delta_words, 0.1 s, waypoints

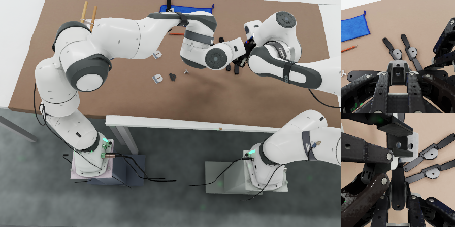R 314 964 649, -19 96 19, 44 -9 89, 24. L 253 933 680, 29 73 62, 90 2 -45, 23. Camera 1114, 1 93 37, 100 -1 0

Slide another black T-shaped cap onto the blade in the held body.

R right 0 close 24 L right 2 down 7 away 6 ccw 1 close 23
